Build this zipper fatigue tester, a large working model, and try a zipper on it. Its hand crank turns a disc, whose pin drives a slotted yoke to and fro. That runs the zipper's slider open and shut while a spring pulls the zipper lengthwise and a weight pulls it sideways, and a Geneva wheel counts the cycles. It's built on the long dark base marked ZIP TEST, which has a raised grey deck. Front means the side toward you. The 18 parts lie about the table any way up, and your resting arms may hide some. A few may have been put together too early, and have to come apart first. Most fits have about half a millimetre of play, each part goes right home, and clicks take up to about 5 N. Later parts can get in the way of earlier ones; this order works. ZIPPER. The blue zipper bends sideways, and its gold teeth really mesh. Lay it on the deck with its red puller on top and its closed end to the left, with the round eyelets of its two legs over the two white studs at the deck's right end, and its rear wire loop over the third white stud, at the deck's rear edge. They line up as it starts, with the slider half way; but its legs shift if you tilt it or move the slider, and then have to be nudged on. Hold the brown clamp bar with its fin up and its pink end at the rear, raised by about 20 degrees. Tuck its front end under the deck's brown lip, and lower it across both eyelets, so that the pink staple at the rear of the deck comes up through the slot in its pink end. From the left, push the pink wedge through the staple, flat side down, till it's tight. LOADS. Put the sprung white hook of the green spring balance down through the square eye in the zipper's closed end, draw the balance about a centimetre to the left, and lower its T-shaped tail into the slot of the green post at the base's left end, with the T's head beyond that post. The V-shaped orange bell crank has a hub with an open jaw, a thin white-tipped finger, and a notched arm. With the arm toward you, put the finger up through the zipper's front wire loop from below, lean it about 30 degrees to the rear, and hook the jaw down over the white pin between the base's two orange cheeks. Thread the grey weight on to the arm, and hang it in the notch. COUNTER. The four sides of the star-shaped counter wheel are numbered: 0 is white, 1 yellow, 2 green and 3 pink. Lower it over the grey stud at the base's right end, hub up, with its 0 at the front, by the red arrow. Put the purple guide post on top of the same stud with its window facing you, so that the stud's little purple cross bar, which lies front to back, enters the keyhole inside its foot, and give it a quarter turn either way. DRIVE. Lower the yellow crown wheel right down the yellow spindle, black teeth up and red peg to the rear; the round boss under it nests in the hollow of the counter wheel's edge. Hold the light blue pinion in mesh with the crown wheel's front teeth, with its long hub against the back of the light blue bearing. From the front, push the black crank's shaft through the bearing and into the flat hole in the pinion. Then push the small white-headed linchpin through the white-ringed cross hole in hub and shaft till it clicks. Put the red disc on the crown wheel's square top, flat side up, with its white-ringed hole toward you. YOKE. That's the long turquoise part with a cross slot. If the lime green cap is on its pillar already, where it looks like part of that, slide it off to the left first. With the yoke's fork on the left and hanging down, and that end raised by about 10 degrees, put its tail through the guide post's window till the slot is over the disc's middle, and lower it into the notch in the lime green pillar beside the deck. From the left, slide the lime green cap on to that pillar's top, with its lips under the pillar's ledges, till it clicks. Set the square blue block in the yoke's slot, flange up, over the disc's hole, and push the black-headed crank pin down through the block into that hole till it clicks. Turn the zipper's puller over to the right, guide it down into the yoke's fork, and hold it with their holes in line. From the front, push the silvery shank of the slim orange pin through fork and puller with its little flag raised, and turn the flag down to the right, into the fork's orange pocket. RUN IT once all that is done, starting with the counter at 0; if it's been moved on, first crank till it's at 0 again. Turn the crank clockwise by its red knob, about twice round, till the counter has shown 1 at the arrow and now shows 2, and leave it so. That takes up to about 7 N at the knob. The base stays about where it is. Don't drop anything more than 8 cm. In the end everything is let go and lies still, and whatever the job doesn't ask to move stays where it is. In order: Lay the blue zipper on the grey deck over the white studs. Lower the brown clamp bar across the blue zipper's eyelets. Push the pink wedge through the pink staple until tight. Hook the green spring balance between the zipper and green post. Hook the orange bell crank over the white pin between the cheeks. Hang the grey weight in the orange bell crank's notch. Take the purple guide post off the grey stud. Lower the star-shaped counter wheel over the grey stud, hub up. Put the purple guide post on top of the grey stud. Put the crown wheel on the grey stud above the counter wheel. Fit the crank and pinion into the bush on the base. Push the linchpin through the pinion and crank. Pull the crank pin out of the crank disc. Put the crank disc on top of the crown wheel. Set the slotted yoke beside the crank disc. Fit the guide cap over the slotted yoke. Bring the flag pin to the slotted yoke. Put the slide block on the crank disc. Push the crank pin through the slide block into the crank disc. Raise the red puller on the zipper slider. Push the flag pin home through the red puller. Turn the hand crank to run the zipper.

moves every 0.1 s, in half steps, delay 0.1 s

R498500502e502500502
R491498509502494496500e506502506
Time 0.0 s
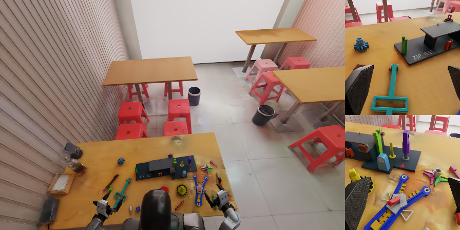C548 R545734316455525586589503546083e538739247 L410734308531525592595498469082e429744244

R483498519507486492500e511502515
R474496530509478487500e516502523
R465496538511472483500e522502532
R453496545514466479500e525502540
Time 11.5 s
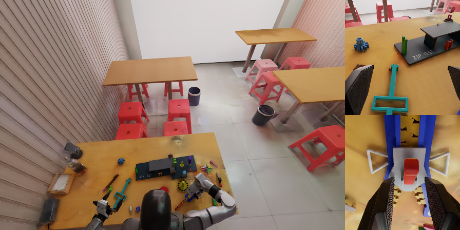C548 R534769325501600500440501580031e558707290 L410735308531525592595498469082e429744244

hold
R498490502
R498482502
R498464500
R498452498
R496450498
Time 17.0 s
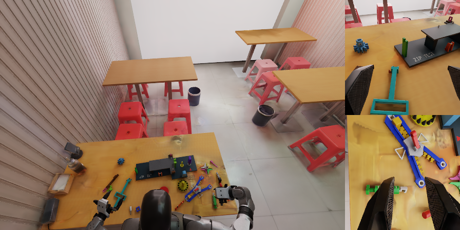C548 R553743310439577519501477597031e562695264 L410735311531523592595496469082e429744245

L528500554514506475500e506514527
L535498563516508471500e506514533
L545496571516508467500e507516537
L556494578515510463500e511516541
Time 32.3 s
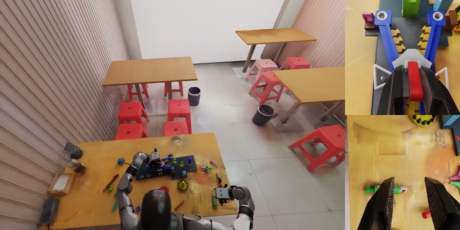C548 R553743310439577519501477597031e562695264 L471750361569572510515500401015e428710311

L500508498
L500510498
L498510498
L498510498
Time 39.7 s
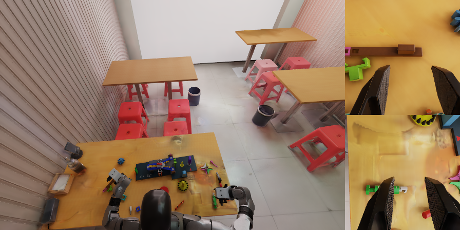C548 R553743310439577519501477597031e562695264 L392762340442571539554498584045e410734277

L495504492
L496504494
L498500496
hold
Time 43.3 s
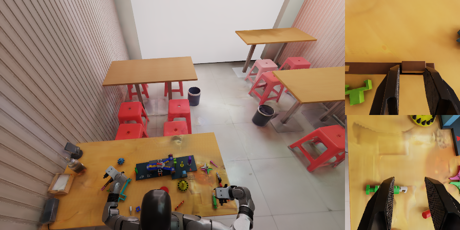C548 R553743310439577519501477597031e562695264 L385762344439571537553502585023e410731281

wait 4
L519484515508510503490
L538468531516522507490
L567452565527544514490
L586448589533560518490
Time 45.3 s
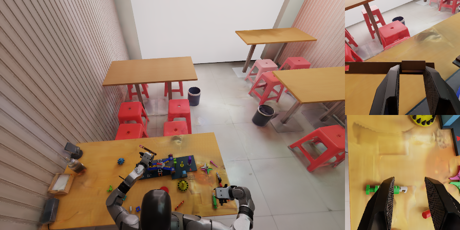C548 R553743310439577519501477597031e562695264 L459736374540532586585522452023e414722296

L619530439495576546490
L609536430492574550490
L587542432490566551490
L571546437490558549490
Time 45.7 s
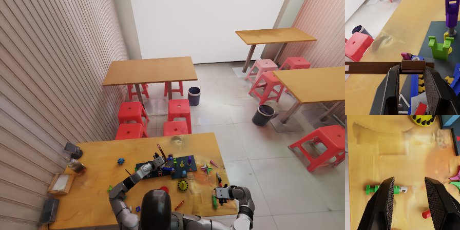C548 R553743310439577519501477597031e562695264 L481739363564548560546539420023e418716303

L551546460491540537490
L538542479494524528490
L521526493497510516490
L506510502501504508490
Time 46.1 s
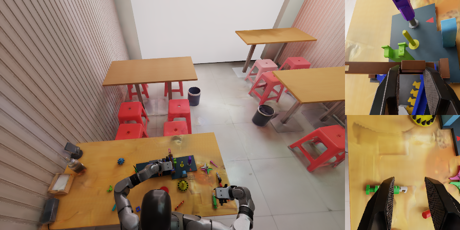C548 R553743310439577519501477597031e562695264 L490746355565564541516541410023e424712308

L502502504
L504498504
L506496504
L506496504
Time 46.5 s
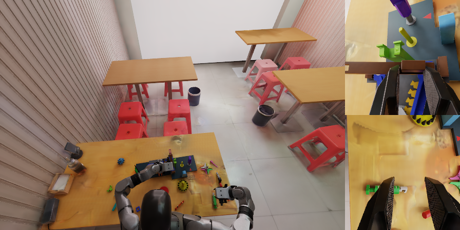C548 R553743310439577519501477597031e562695264 L490747355563566540514541410023e425712309

L504496502
L504496502
L504496500
L502496502
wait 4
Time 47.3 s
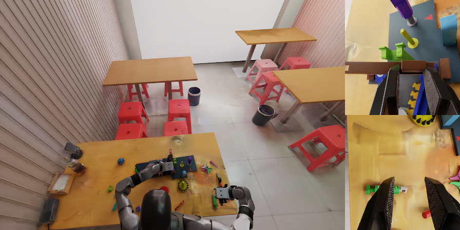C548 R553743310439577519501477597031e562695264 L491746356564566541514542410023e425712309

L500504498
L500508496500500498490
L500508496
L500510496500500496490
L498512498
L498510498
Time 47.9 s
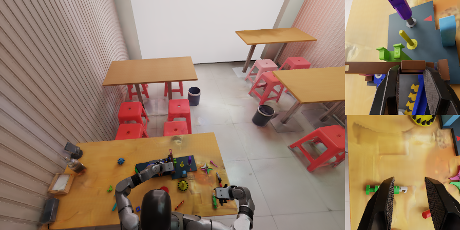C548 R553743310439577519501477597031e562695264 L491747355565564541515542410023e425713309

L498510498500500498490
L498514496
L496514498
L496510498
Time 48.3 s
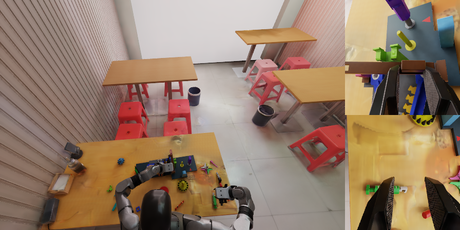C548 R553743310439577519501477597031e562695264 L492748355566563541515542410023e425714308

L496508498
L496508498
L496508498
L496510496
L496510494
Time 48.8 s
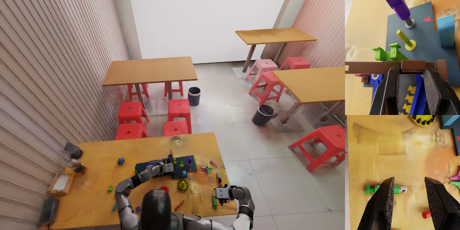C548 R553743310439577519501477597031e562695264 L492749355566563541515542411023e425715308

L499508492
L498504494
L498504494496502500490
L501508492490502499490
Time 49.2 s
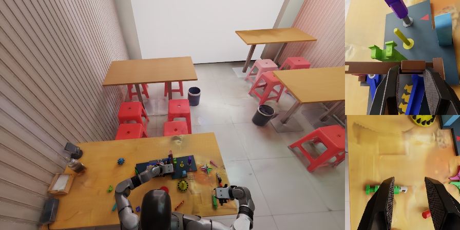C548 R553743310439577519501477597031e562695264 L491750354566563541515542411023e425715308

L501508492486502497490
L503508492484500497490
L503506492482502497490
L502506494480502497490
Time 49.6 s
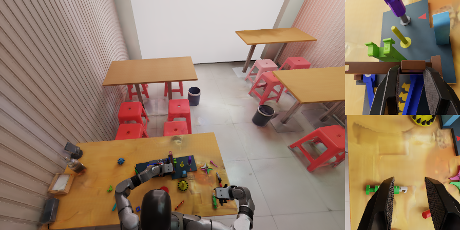C548 R553743310439577519501477597031e562695264 L491751354566565537515537409023e425715308

L502506494480502497490
L502506496480500497490
L502506494480500497490
L502506494478500496490
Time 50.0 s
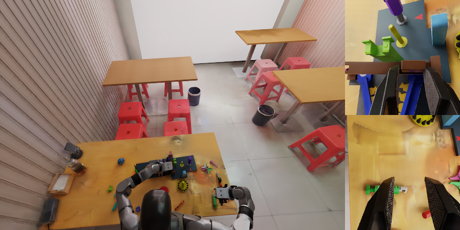C548 R553743310439577519501477597031e562695264 L491751354568567531516529405023e426715309

L502506494480502499490
L502506496484500499490
L502504496486500497490
L502504496488500497490
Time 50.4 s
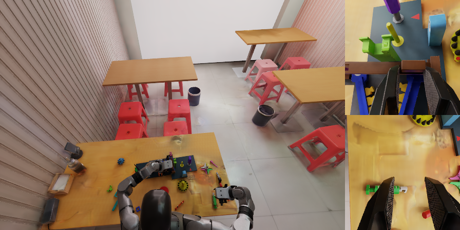C548 R553743310439577519501477597031e562695264 L491752354568569525516520403023e428714309

L502504498488500497490
L502502498488500499490
L502504496484502497490
L502506496480502497490
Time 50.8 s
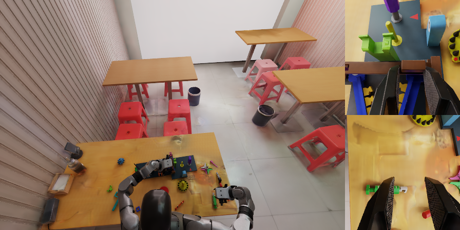C548 R553743310439577519501477597031e562695264 L491752354569569522516515402023e429714310

L502508496478502496490
L502508496478500496490
L502508496478500498490
L502510494478500498490
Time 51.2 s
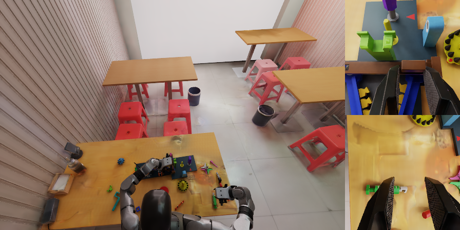C548 R553743310439577519501477597031e562695264 L491753354570570514516504401023e431714311

L500508494484500499490
L500506494490500499490
L503506492494502500490
L503506492
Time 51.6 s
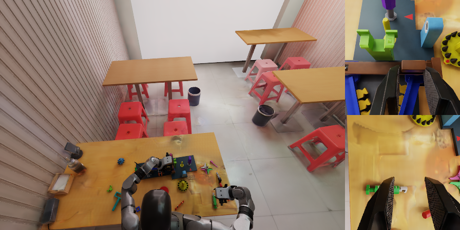C548 R553743310439577519501477597031e562695264 L491753355571570510516498401023e433713312

L503506492
L503506492
L503506492
L503506492
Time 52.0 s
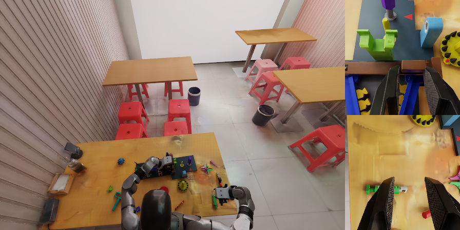C548 R553743310439577519501477597031e562695264 L491753355571570510516498401023e433713312

L500506494
L502502496498500500490
L502496500500500498490
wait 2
L502498500500500498514
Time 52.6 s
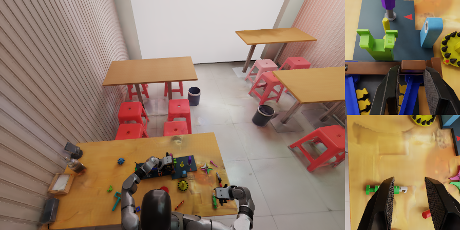C548 R553743310439577519501477597031e562695264 L491753355571570510516498401023e434713312

L502498500500500498509
L502498500502500500505
L502496500
L500496502
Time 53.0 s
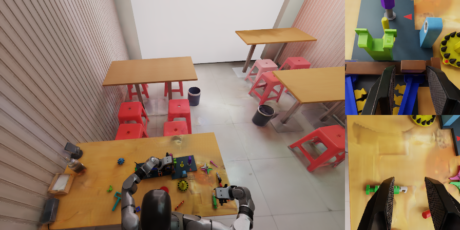C548 R553743310439577519501477597031e562695264 L491753354571570509516497401032e434713312

hold
L494490500
L488486499
L478474498
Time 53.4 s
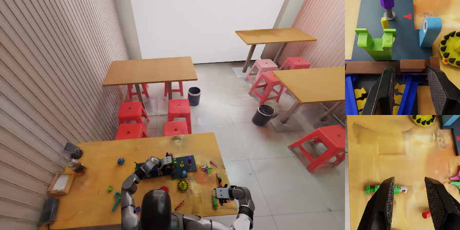C548 R553743310439577519501477597031e562695264 L491753354571570509516497401032e433713312

L470466500
L470464500
L474466498
L484478499
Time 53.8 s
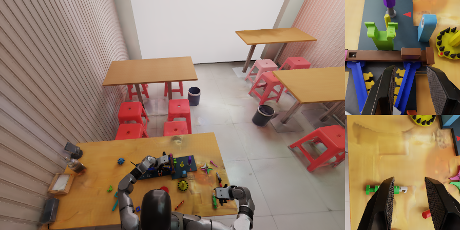C548 R553743310439577519501477597031e562695264 L486748354571570509516497401032e429711311

L494488502
L500494502
L500494506
L500494506
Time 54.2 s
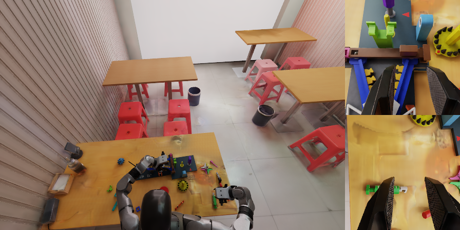C548 R553743310439577519501477597031e562695264 L484747353571570509515497401032e427710310

L498494506
L500496504
hold
hold
